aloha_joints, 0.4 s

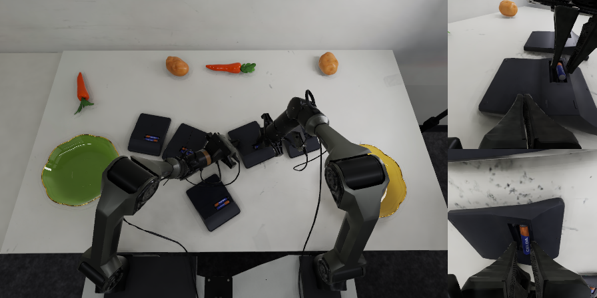R joints 11 118 -82 26 57 71, 383 -137 46, -2 38 -93, -96 -26 -9, 16. L joints -33 128 -58 29 -47 -14, 396 -54 27, 54 -76 -37, -81 -58 1, 0. Camera 5 -5 857, 41 -1 -91, -1 -100 0
[-0.583, 2.242, -1.014, 0.504, -0.818, -0.249, 0.00, 0.194, 2.066, -1.428, 0.460, 1.002, 1.235, 0.16]

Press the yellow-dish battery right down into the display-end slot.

[-0.580, 2.256, -1.009, 0.517, -0.785, -0.254, 0.00, 0.195, 2.037, -1.450, 0.439, 1.046, 1.266, 0.15]
